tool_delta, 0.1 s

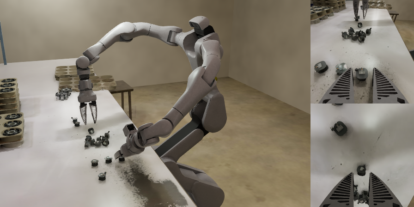R -371 752 1760, 12 95 -28, 93 -1 37, 45. L -160 791 1440, -40 64 66, 85 -1 52, 57. Base. Camera 820, 0 34 94, 100 0 0

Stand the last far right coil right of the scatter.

R500500517500500500501 L507503489500500501501 B500500500
